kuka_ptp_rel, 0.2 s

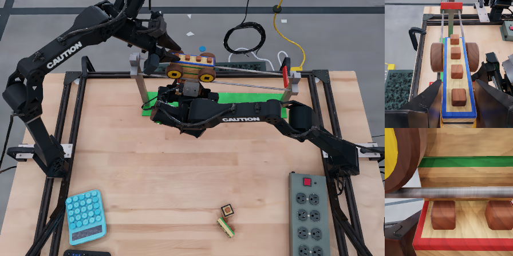R joints -9 136 116 -43 69 72, 234 31 172, 95 3 -32, -3 -98 -18, 63. L joints 44 102 103 -47 35 31, 251 58 300, -3 -81 -59, -100 2 1, 31. Camera -304 2 1023, 41 1 -91, 0 -100 -1

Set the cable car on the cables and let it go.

R: GRIP(23.0)
L: PTP_REL {A1 -0.05, A2 -0.47, A3 -1.38, A4 0.90, A5 -0.05, A6 -0.16}
L: GRIP(30.1)
